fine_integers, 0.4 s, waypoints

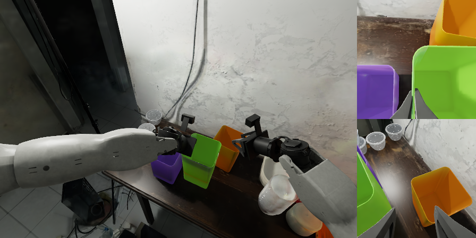R 579 -170 308, 70 43 -56, 54 -84 2, 45. L 580 25 279, 54 -34 -77, -44 -89 8, 2. Base. Camera 156 60 832, 71 0 -70, 0 -100 0
57917,-16994,30786,-24746,-7336,-13154,4543,58021,2498,27862,26937,-5941,9430,227,0,0,0

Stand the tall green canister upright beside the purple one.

58501,-13384,31526,-23909,-10584,-11948,4668,57941,2636,20027,26954,-5918,9435,0,-1,-1,2
